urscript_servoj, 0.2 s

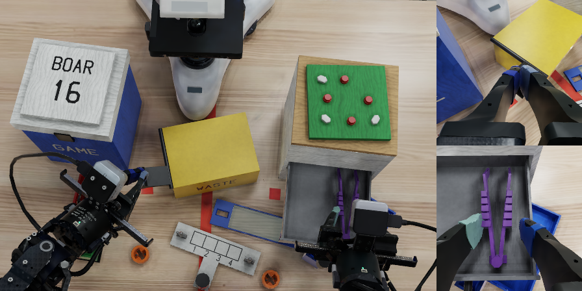R joints -31 26 -7 101 27 -17 -4, 237 -218 90, 78 -8 -62, -9 -100 1, 37. L joints 5 -39 32 90 -25 -5 -4, 283 99 113, 74 -53 -42, -58 -81 0, 0. Camera 58 -25 903, 33 1 -94, 4 -100 0
servoj([-0.5395, 0.4553, -0.1257, 1.7607, 0.4670, -0.3040, -0.0658]) # right
rq_move(161) # right
servoj([0.0792, -0.6811, 0.5534, 1.5681, -0.4413, -0.0886, -0.0778]) # left
rq_move(255) # left

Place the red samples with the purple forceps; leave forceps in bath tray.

servoj([-0.5148, 0.4428, -0.1414, 1.7124, 0.4639, -0.2874, -0.0370]) # right
rq_move(162) # right
